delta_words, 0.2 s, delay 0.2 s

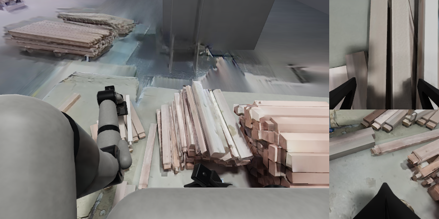R 76 534 181, -74 58 34, 41 -1 91, 0. L -244 600 566, -14 84 52, 97 1 25, 78. Base. Camera 681, 0 71 70, 100 -1 0

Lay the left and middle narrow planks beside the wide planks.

R right 0 tipaway 0 L left 1 down 13 tipaway 0 open 1 B500500500
